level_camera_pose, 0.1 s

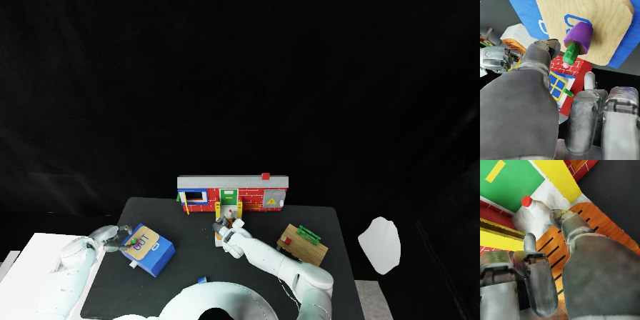R -24 1075 607, 20 28 94, 98 -14 -17, 30, tips -52 -72 199, -50 -112 199, -26 -72 102, -8 -80 92, 10 -88 83. L -460 1024 464, 48 86 13, -26 0 96, 49, tips -49 69 195, -49 128 195, -23 77 100, -6 82 91, 13 89 80. Camera 1183, 2 73 68, 100 -3 0
R494769402520528594598486483030t500500500i500500500m500500500r500500500l500500500 L385756366548586513474500596049t500500500i500500500m500500500r500500500l500500500

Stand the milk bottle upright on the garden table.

R494770407518528594598487485031 L385756366549586513474500596048
